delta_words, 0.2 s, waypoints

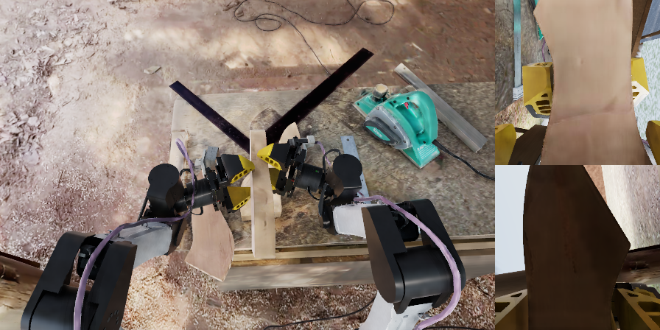R 30 625 348, -95 -5 30, -10 98 -17, 56. L 3 627 310, 95 4 31, 0 -99 13, 93. Camera 814, 0 88 48, 100 0 0

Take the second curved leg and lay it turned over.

R up 5 away 1 tipaway 0 close 41 L right 13 up 6 away 6 ccw 1 close 3
